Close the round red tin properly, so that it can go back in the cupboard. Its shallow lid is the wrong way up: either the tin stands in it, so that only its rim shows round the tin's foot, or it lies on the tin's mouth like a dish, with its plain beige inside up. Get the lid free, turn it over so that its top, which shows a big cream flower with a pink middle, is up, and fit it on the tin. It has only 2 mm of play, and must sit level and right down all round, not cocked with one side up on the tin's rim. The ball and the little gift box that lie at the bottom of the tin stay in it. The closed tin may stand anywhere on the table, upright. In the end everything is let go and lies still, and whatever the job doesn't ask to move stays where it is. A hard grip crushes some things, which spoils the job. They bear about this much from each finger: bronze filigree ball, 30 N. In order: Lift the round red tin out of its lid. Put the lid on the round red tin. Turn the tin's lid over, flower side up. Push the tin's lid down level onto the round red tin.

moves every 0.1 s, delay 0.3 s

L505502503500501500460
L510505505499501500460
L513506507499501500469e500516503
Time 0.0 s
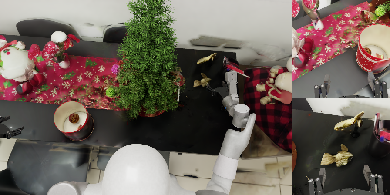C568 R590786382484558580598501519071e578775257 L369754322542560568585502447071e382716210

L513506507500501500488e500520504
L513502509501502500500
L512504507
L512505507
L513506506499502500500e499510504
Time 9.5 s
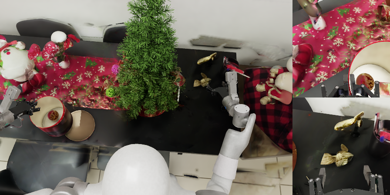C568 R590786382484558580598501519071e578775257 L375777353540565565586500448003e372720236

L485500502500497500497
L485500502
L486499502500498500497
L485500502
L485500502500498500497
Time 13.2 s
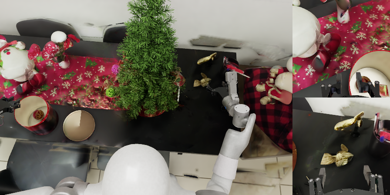C568 R590786382484558580598501519071e578775257 L353774355532564570591500458027e371718241

L505500496
L510500494500502500500
L513500493500503499500
L514500493500503500500
L513500493500502500500
L513499493500502500500
L513499493500503500500
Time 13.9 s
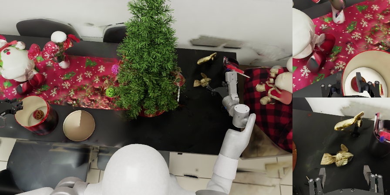C568 R590786382484558580598501519071e578775257 L357774353534565568590500456027e372719238

L510499495
L510500494500502500500
L512500493
L513500493500502500500
L513500493500503500500
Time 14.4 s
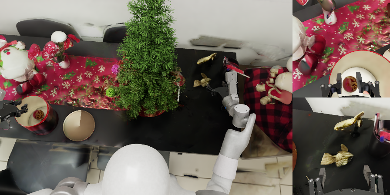C568 R590786382484558580598501519071e578775257 L364774349536565567588500452027e373721234

L513500493500503500500
L513500493500503500500
L513500493
L511500494500502499500
L511499494
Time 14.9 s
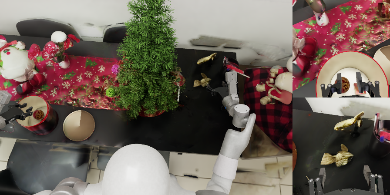C568 R590786382484558580598501519071e578775257 L370774346539565565586500449027e374722230

L512499493500502500500
L513500493500503500500
L513500493500503500500
L513500493500503500500
L513500493
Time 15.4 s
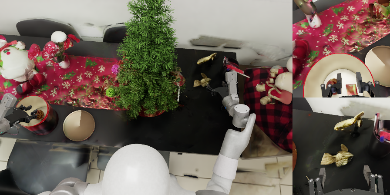C568 R590786382484558580598501519071e578775257 L376774343542564564584500445027e375723226

L513500493500502500500
L510499494
L510500494500503500500
L512501493500503500500
L513502493500503500500
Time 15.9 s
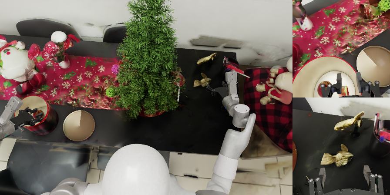C568 R590786382484558580598501519071e578775257 L383774339545564562581500442027e377724223

L513502493500503500500
L513501493
L514501492500503500500
L513501493
L508501496
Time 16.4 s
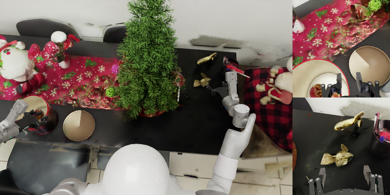C568 R590786382484558580598501519071e578775257 L389774336547564560579500438027e378724221

L507504496500502500500
L509506494500504500500
L512508493500504500500
L512508493500503500500
L513508493500503500500
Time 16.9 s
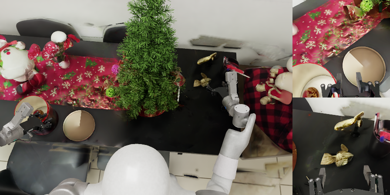C568 R590786382484558580598501519071e578775257 L394775334550564558576500435027e379724218

L512508493500504500500
L510506495499503500500
L508508495499503500500
L509511495500503500500e501505500
L509513495500503500500e501505501
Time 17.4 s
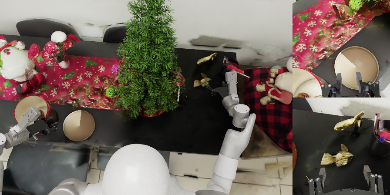C568 R590786382484558580598501519071e578775257 L400778331553565555572500430027e379725217

L510511496500503499500
L509511497500504499500
L508511497500504500500
L508511496500503500500
L506507498
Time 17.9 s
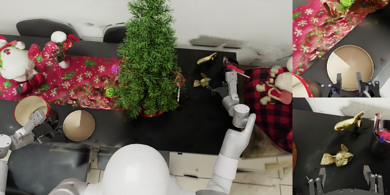C568 R590786382484558580598501519071e578775257 L404784328556565552568500427027e380725217

L506508498500503500500
L507510497501504500500
L507512497500503500500
L507513497500503500500
L507512497500504500500
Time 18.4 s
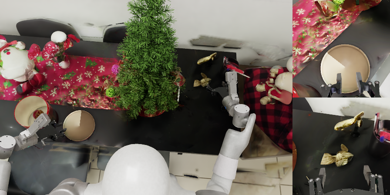C568 R590786382484558580598501519071e578775257 L408789326559564548563500423027e379725219

L507512497500503500500
L507512497500503500500
L506510497
L505509498500503500500
L505508498
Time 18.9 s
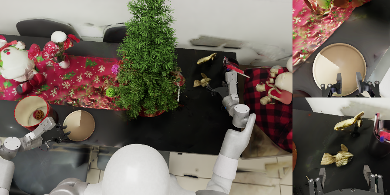C568 R590786382484558580598501519071e578775257 L411795324561565545560500420027e378725221

L505508498500502500500
L505507499500502500500
L504507499
L503506499501502500500
L503505499
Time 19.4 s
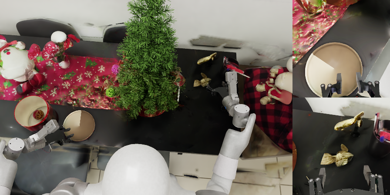C568 R590786382484558580598501519071e578775257 L414799323563565543556499417027e377725222

L502505500500502500500
L503504499
L503504499
L503504499500501500500
L503504500
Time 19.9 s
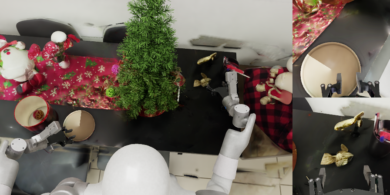C568 R590786382484558580598501519071e578775257 L415802322565564541554499416027e377725224

L502504500500502500500
L502504499
L502504499
L503504500501501501500
L503504500
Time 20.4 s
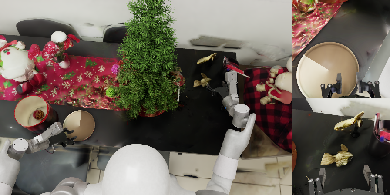C568 R590786382484558580598501519071e578775257 L417804322565564540553499415027e376725225

L503503500500502500500
L502501500
hold
hold
hold
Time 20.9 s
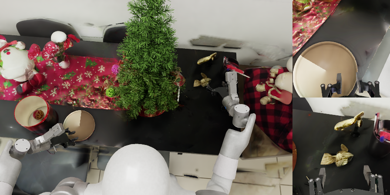C568 R590786382484558580598501519071e578775257 L418806321566565539551500414027e376725226

L505504500
L509508499
L511510499
L511509499
L512509499
L512510499
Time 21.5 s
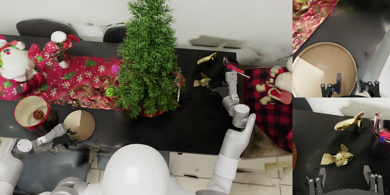C568 R590786382484558580598501519071e578775257 L420809321566565538551500414027e375725227

L512510498
L509507499
L507508500
L506511502
L506513502
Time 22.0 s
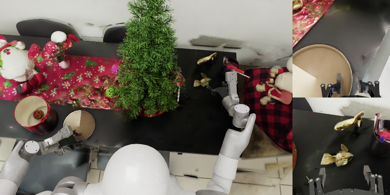C568 R590786382484558580598501519071e578775257 L425814320566565538551499414027e375727230

L505512502
L504510502
L502505502501500500472
L501501501501500500472
L500501500500500500484
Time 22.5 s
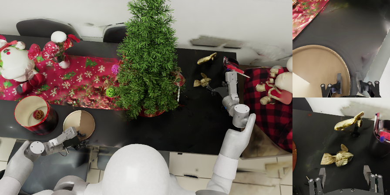C568 R590786382484558580598501519071e578775257 L428819321566565538551499414027e375729233

hold
hold
hold
L499494500
L499488500
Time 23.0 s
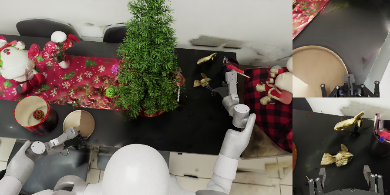C568 R590786382484558580598501519071e578775257 L429820321566564538550500414002e375729233

L501487500
L501487499
L501485499
L501484500
L500485500
L500491500
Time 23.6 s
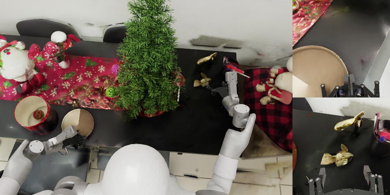C568 R590786382484558580598501519071e578775257 L429814321566565538550500414002e375727232

L501497500
hold
hold
hold
L500493500
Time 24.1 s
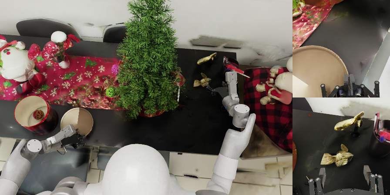C568 R590786382484558580598501519071e578775257 L429810321566565538550500414002e375726229

L500487500
L500485500
L500485500
L500485500
L500484501
L500485500
L500488500
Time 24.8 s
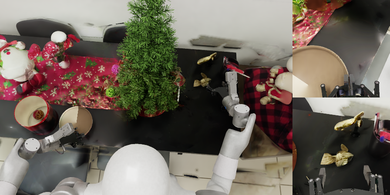C568 R590786382484558580598501519071e578775257 L429803321566565538550500414002e376725226

L500488500
L500486500
L500485500
L500485500
L500485501
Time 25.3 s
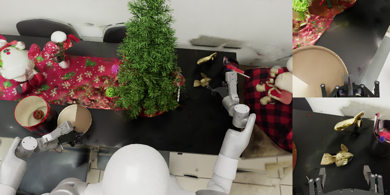C568 R590786382484558580598501519071e578775257 L428797321566565538550500414002e377725223

L500485501
L500485500
L500488500
L500488500
L499486500
